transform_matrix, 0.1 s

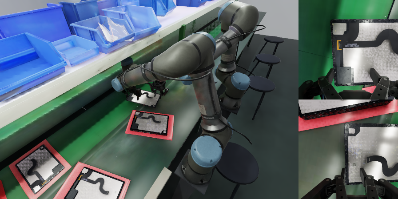R 450 -4 51, 8 2 -100, 96 27 8, 39. L 595 120 36, -6 -2 -100, -96 -27 6, 88. Camera 18 680 790, 43 -58 -69, -80 -60 0
right matrix: -0.270 0.960 0.080 0.450 0.963 0.269 0.024 -0.004 0.002 0.084 -0.996 0.051; gripper: 0.039
left matrix: 0.267 -0.962 -0.057 0.595 -0.964 -0.267 -0.019 0.120 0.003 0.060 -0.998 0.036; gripper: 0.088

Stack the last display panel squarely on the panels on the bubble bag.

right matrix: -0.338 0.936 0.093 0.411 0.941 0.336 0.039 0.037 0.006 0.101 -0.995 0.055; gripper: 0.038
left matrix: 0.336 -0.940 -0.057 0.542 -0.942 -0.335 -0.023 0.167 0.003 0.062 -0.998 0.037; gripper: 0.087
